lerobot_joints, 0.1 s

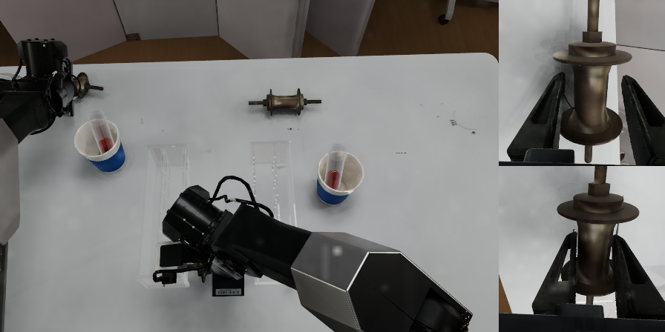R joints 55 130 -92 40 2 -35, 246 16 53, 12 16 -98, 99 -2 12, 28. L joints -3 157 -123 10 12 -84, 642 330 31, 72 16 -67, 69 -15 71, 47. Camera 80 -22 755, 44 -2 -90, -4 -100 0
{"right_j1.pos": 54.6, "right_j2.pos": 130.3, "right_j3.pos": -91.9, "right_j4.pos": 40.2, "right_j5.pos": 1.7, "right_j6.pos": -34.6, "right_grip.pos": 30, "left_j1.pos": -3.2, "left_j2.pos": 157.1, "left_j3.pos": -122.6, "left_j4.pos": 10.4, "left_j5.pos": 11.6, "left_j6.pos": -84.1, "left_grip.pos": 50}

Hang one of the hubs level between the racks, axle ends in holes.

{"right_j1.pos": 54.6, "right_j2.pos": 130.3, "right_j3.pos": -91.9, "right_j4.pos": 40.2, "right_j5.pos": 1.7, "right_j6.pos": -34.6, "right_grip.pos": 46, "left_j1.pos": -3.2, "left_j2.pos": 157.1, "left_j3.pos": -122.6, "left_j4.pos": 10.5, "left_j5.pos": 11.6, "left_j6.pos": -84.1, "left_grip.pos": 3}
